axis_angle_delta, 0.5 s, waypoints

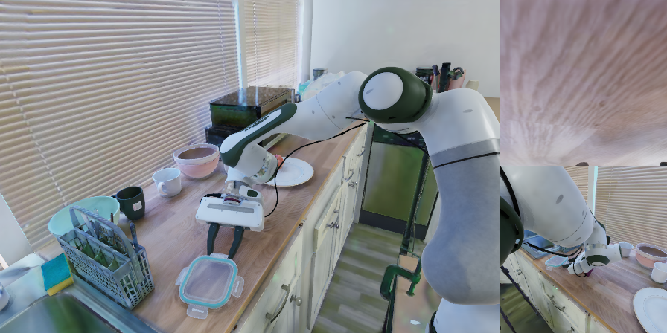R 549 45 267, -20 86 -48, -97 -23 0, 50. Camera 193 469 813, 44 -77 -46, -88 -47 -5

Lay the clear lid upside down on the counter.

position: 0.0 0.0 -0.5; rotation: 0.11 0.63 -0.77 0.6; gripper: 7.8
